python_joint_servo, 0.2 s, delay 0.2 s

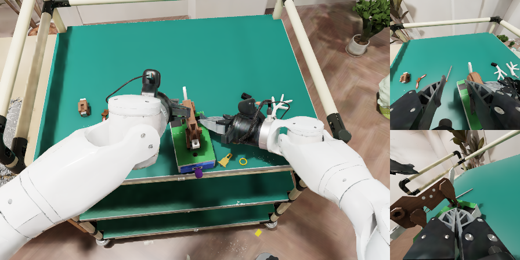R joints -34 -66 9 -33 84 4 50, 609 -54 68, 44 86 -26, 71 -51 -49, 0. L joints 26 -61 -20 -90 -105 33 60, 594 48 172, 69 -11 -71, -17 -99 -1, 41. Camera 179 6 746, 51 -5 -86, -9 -100 1
right.servo_j([-0.589, -1.146, 0.162, -0.583, 1.464, 0.064, 0.870])
right.gripper.move(0.000)
left.servo_j([0.456, -1.062, -0.344, -1.578, -1.826, 0.582, 1.054])
left.gripper.move(0.041)

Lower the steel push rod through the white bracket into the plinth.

right.servo_j([-0.589, -1.147, 0.162, -0.582, 1.464, 0.065, 0.871])
left.servo_j([0.505, -0.923, -0.286, -1.547, -1.662, 0.599, 0.722])
left.gripper.move(0.042)
